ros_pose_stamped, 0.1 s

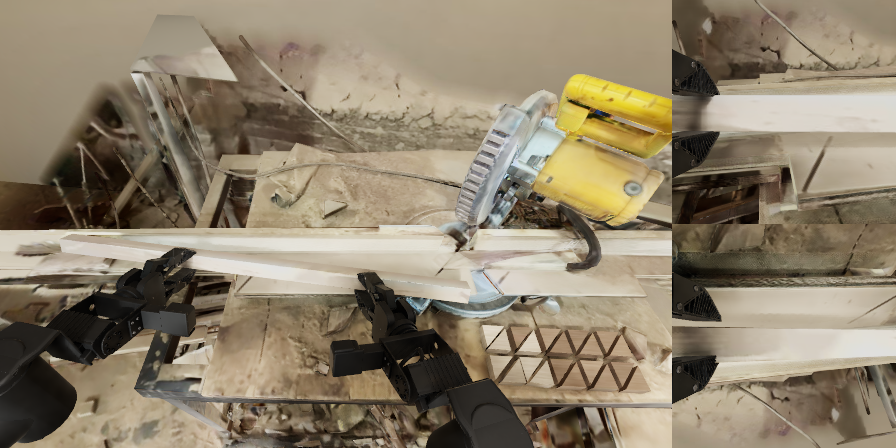R 454 152 165, 60 66 -45, 47 16 87, 32. L 331 503 166, 85 20 -50, -47 -16 -87, 32. Camera 131 48 749, 57 29 -77, 45 -89 0
right_pose: {position: {x: 0.4536, y: 0.1521, z: 0.1647}, orientation: {x: 0.402, y: 0.751, z: 0.508, w: 0.127}}
right_gripper: {position: 0.0319}
left_pose: {position: {x: 0.3312, y: 0.5029, z: 0.1658}, orientation: {x: -0.690, y: 0.521, z: -0.320, w: 0.387}}
left_gripper: {position: 0.0320}

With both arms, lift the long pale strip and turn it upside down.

right_pose: {position: {x: 0.4482, y: 0.1501, z: 0.1400}, orientation: {x: 0.367, y: 0.728, z: 0.552, w: 0.172}}
right_gripper: {position: 0.0197}
left_pose: {position: {x: 0.3249, y: 0.5007, z: 0.1406}, orientation: {x: -0.659, y: 0.501, z: -0.355, w: 0.436}}
left_gripper: {position: 0.0198}
